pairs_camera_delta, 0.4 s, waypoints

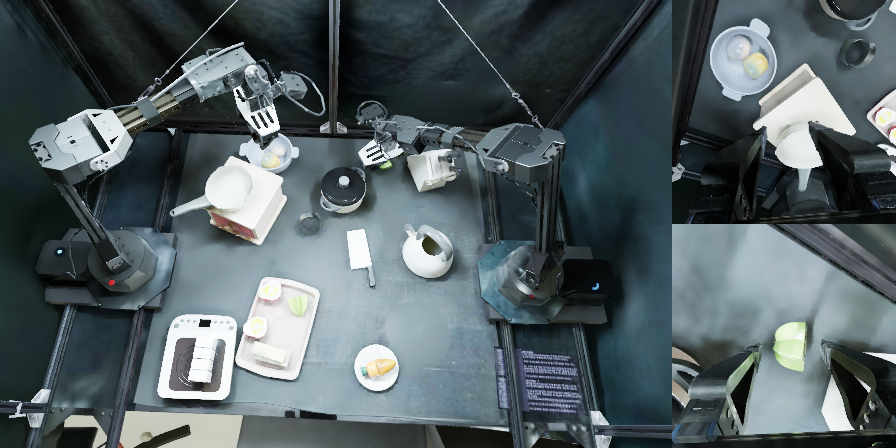R 133 -167 1190, 1 19 98, 89 -44 8, 58. L -173 -195 984, -1 42 91, 49 79 -37, 42. Camera 1040, 2 -41 -91

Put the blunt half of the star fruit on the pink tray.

R: position x=-4 y=-5 z=+4 rotation rx=+0.2 ry=-0.3 rz=-0.3 grip=-44 | L: position x=+0 y=-1 z=+0 rotation rx=+0.3 ry=+0.4 rz=+0.5 grip=+1
